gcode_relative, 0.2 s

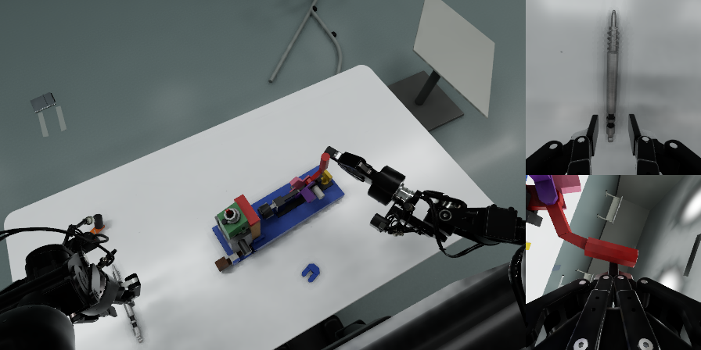R 419 -146 168, 91 42 -6, -10 35 93, 0. L 344 396 61, -9 0 -100, 7 -100 0, 37. Camera 136 167 847, 40 -20 -89, -45 -89 0

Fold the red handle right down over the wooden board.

T1 G91 G1 X-0.7 Y8.2 Z2.0 A-2.3 B-1.4 C0.9 S0.0
T2 G91 G1 X0.0 Y0.0 Z0.0 A0.0 B0.0 C0.0 S35.8
